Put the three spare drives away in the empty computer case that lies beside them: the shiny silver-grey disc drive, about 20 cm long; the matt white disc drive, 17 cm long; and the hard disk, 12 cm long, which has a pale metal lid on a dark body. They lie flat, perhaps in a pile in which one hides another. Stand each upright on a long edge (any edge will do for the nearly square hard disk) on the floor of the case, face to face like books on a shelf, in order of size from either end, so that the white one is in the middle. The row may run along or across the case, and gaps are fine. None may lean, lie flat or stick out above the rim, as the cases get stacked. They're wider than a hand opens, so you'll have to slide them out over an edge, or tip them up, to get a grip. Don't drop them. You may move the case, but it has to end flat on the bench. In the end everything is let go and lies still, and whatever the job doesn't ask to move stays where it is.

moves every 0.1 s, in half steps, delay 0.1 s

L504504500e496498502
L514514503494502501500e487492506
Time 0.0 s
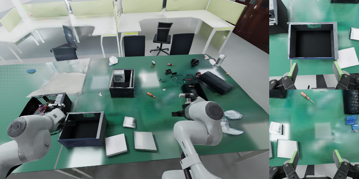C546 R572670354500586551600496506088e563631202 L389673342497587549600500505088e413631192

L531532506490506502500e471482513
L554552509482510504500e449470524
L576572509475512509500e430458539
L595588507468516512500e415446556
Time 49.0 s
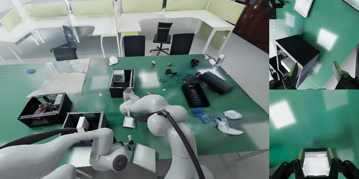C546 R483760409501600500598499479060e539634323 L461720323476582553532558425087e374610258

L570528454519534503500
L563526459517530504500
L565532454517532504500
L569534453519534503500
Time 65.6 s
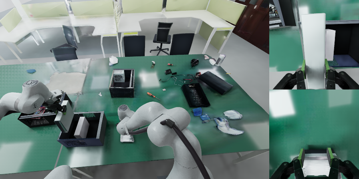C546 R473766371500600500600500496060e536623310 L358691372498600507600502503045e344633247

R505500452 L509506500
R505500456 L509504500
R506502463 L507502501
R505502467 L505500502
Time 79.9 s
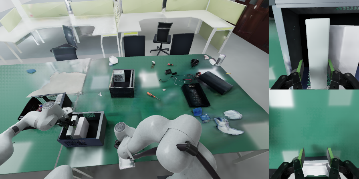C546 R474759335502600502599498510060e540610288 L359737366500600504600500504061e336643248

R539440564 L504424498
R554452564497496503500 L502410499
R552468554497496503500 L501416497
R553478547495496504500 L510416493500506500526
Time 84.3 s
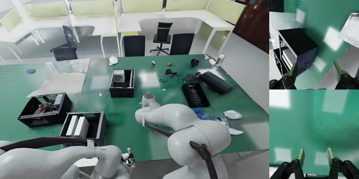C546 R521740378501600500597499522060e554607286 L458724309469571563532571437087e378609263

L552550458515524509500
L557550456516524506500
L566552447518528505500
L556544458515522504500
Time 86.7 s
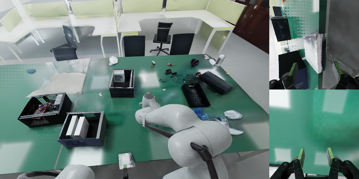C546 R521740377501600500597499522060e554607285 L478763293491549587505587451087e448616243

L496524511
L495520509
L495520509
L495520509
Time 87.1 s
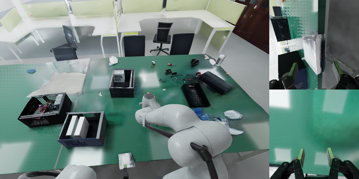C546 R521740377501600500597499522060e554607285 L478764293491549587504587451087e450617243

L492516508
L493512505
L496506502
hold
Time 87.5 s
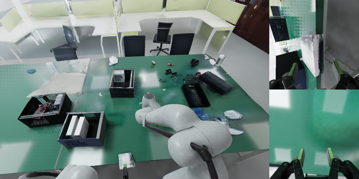C546 R521740377501600500597499522060e554607285 L477766295490550586504587450087e451617243

hold
L503498497
L504496498
L502496499
L502496499
L501496497
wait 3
L500506524
L497516549
L494516566
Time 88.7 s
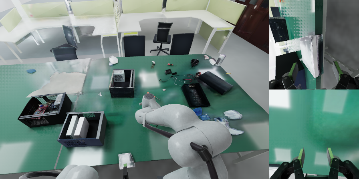C546 R521740377501600500597499522060e554607285 L478766295492550586504587450087e452618243

L484518574
L481516563
L484514548
L488512527
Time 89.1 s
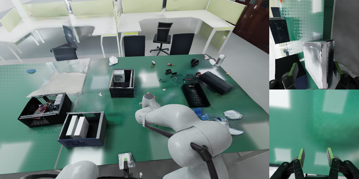C546 R521740377501600500597499522060e554607285 L478767305491550586504587450087e453618247

L490510513
L492500508
L492490506
L492482508
L492476508
L492456512
L492438517
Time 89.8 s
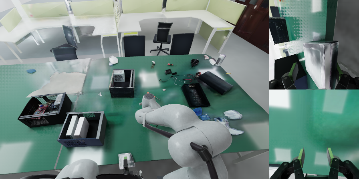C546 R521740377501600500597499522060e554607285 L477767307491551586505586450087e453618248

L490424522
L485416526
L483430516499502503460
L481448506499502503460
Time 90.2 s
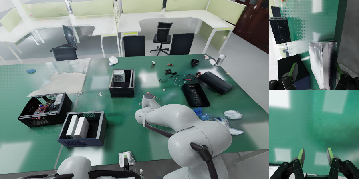C546 R521740377501600500597499522060e554607285 L478761308492551586506586450087e447614250

L482470495500502504460
L484486489502500506460
L485496487502500506460
L488502481504500505460
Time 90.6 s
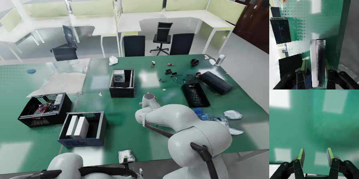C546 R521740377501600500597499522060e554607285 L478758307493552585506585448039e442611251

L487504484504498505468
L488508481504498505468
L487506484504498505468
L487506486504498505490
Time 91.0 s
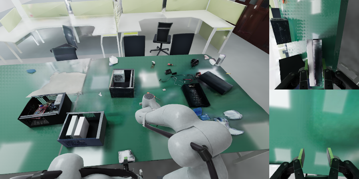C546 R521740377501600500597499522060e554607285 L478758307493552585505586448032e442611251

L487494490
L487482495
L485444520
L482406543
L482406543
L482420534
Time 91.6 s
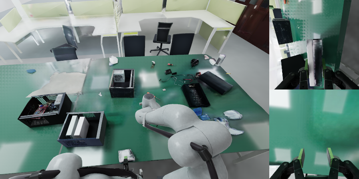C546 R521740377501600500597499522060e554607285 L478755308493550586504586450032e440611251

L482444519
L482462510
L486472508
L489474509504502505490
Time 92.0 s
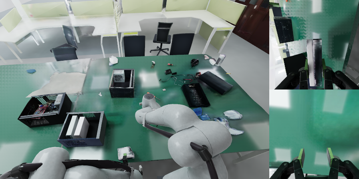C546 R521740377501600500597499522060e554607285 L477749311492552585506585448032e431607255

L493478509
L498482505
L499486503
L501492502
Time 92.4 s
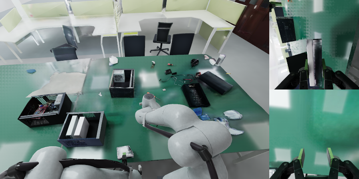C546 R521740377501600500597499522060e554607285 L476747312492550586504586450032e429606255

hold
hold
L499504503
L501504502
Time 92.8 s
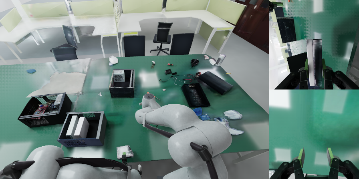C546 R521740377501600500597499522060e554607285 L476746312492551586504586450032e426606256

L501504502
L503504501
L502504499
L502504499
L502504499
L502504499
L486478508494490501490
L470452517487480499490
L451420528479468496490
L440392533471458493490
L435378531466454487490
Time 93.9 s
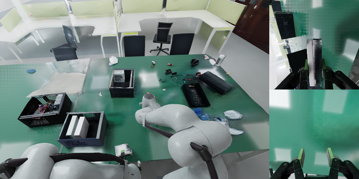C546 R521740377501600500597499522060e554607285 L472742315483553583507585447032e419605258

L432378525462454484490
L432388519463456479490
L435398515464456478490
L438408518466456478490
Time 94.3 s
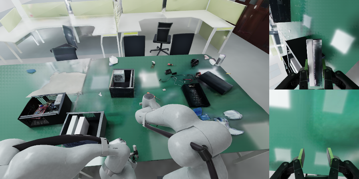C546 R521740377501600500597499522060e554607285 L462725322468566568526575439032e391606263

L443414525468456477490
L446420532470456476490
L448424536472454475490
L448430540474454474490
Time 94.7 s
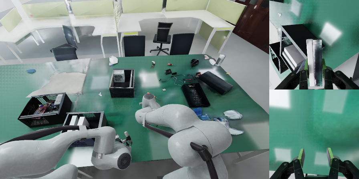C546 R521740377501600500597499522060e554607285 L451714327462578549547562437032e371612263

L448434542475456472490
L467450530483468477490
L468454531485468476490
L464456533485466476490
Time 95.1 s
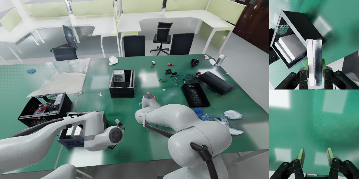C546 R521740377501600500597499522060e554607285 L441707334462587532566550443032e363616260

L476462526487474480490
L468462536486470478490
L462462543486466473490
L473466533490472476490
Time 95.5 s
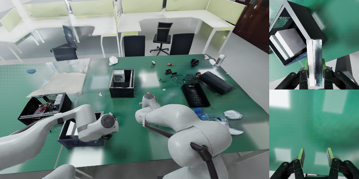C546 R521740377501600500597499522060e554607285 L434705339466592521578540452032e359618258

L466468541491470474490
L463470546490468472490
L474472540493472475490
L471476548494470472490
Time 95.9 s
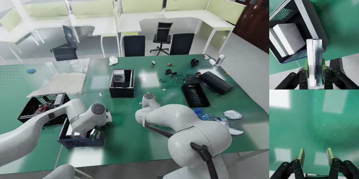C546 R521740377501600500597499522060e554607285 L425704345472595511588531463032e357620257

L469478555495468469490
L478478551496472471490
L471478558498470470490
L467478565500468470490
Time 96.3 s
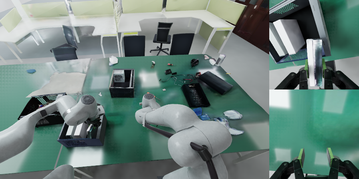C546 R521740377501600500597499522060e554607285 L416705352480598504595520476032e355622256

L471478563502470471490
L470478566503472472490
L474476561504474474490
L482474558505478476490
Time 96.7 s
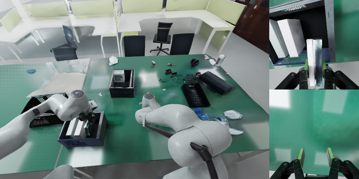C546 R521740377501600500597499522060e554607285 L407706359489599500599511490032e353623256

L488472553504480479490
L502468540505488482490
L508468538505492487490
L511468536507496491490
